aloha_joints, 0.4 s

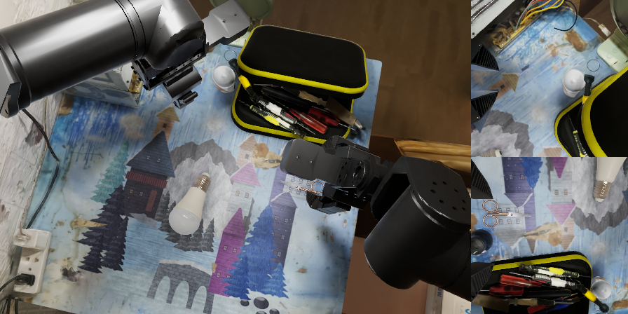R joints -45 -39 67 -124 -2 79 42, 411 -81 110, 24 27 -93, 96 -19 19, 71. L joints -100 22 -118 -72 98 68 4, 519 181 133, 10 9 -99, -74 -66 -13, 24. Camera 190 35 1000, 25 3 -97, 12 -99 0
[-1.746, 0.386, -2.054, -1.263, 1.714, 1.186, 0.068, 0.26, -0.793, -0.677, 1.170, -2.168, -0.043, 1.376, 0.735, 0.75]

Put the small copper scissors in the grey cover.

[-1.746, 0.386, -2.054, -1.263, 1.713, 1.186, 0.068, 0.26, -1.147, -0.528, 1.591, -1.924, -0.028, 1.301, 1.010, 0.62]
